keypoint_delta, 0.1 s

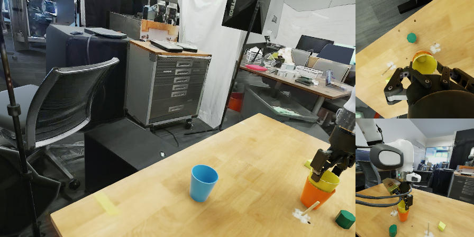R 507 354 488, 3 100 0, -95 3 -30, 77. Camera 460, 8 44 90, 98 -18 0

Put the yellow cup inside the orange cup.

R501510501457502489531497513
